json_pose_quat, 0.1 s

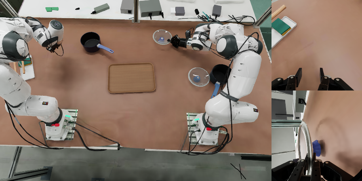R 707 -303 59, 46 80 -39, -22 -32 -92, 12. L 536 639 124, 13 49 -86, 88 -47 -13, 45. Camera -224 -22 1153, 38 0 -93, 2 -100 1
{"right": {"position": [0.707, -0.303, 0.059], "rotation": [0.535, -0.801, 0.230, -0.136], "gripper": 0.012}, "left": {"position": [0.536, 0.639, 0.124], "rotation": [0.184, -0.836, -0.483, -0.185], "gripper": 0.045}}

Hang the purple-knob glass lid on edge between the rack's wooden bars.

{"right": {"position": [0.681, -0.281, 0.114], "rotation": [0.513, -0.811, 0.264, -0.093], "gripper": 0.000}, "left": {"position": [0.522, 0.593, 0.146], "rotation": [0.139, -0.894, -0.392, -0.168]}}
